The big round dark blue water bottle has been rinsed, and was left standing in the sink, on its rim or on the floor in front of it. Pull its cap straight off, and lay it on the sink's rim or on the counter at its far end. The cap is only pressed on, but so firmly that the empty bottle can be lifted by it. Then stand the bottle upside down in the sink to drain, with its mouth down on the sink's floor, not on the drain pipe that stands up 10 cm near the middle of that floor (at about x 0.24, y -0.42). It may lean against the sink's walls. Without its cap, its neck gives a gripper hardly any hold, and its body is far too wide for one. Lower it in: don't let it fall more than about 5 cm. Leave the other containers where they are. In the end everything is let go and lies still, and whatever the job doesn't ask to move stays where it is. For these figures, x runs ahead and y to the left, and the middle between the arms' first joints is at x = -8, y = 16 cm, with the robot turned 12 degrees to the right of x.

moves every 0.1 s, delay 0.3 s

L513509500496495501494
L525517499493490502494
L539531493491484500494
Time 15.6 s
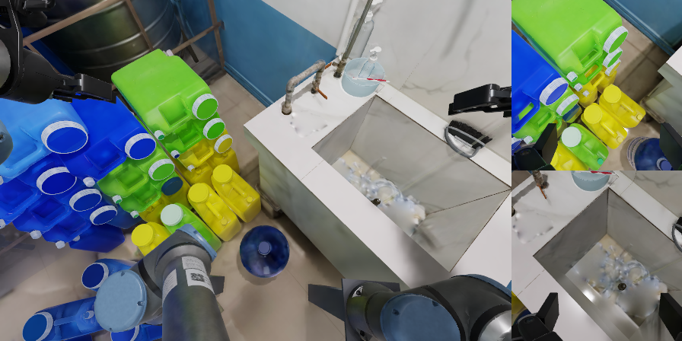C565 R596591317506589545599499490088 L413588332504588548600499492087

L542538487491481498500
L547547480491479495500
L547549477492479495500
L545553474493480494500
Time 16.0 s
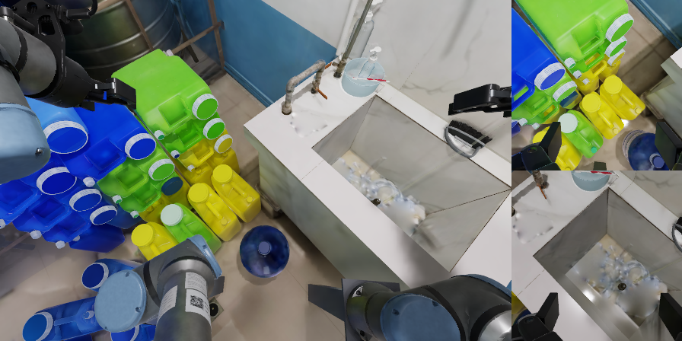C565 R596591317506589545599499490088 L421594331498591542600501503081

L543554473494480494500
L542556472494481494500
L542557472494481494500
L541559473494482495500
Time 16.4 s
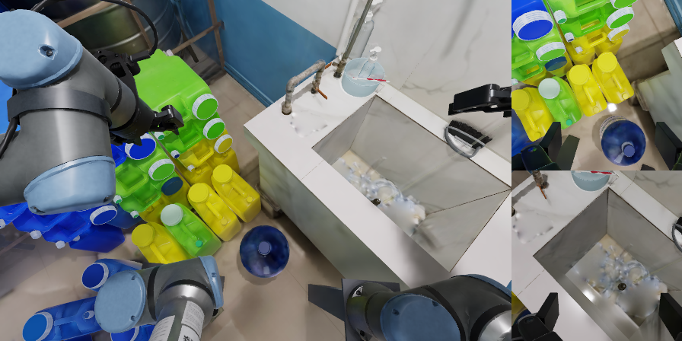C565 R596591317506589545599499490088 L439614322495595530595495532081

L541560474494482495500
L540562474494483496500
L539563474495483497500
L537565475495484498500
